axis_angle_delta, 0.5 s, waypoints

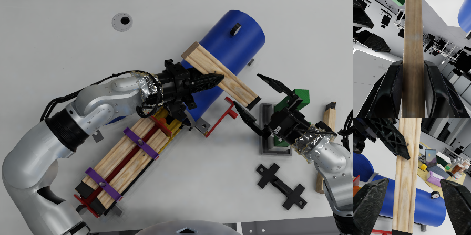R 294 -127 284, 73 68 -8, 64 -64 43, 60. L 330 -66 284, 30 -91 -28, 75 40 -53, 19. Camera 123 12 839, 23 -1 -97, -4 -100 0

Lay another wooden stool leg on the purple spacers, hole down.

right position: 0.0 0.0 0.0; rotation: 0.19 -0.96 -0.20 0.1; gripper: 6.1
left position: 0.5 0.1 1.2; rotation: -0.64 -0.67 0.38 1.8; gripper: 0.5
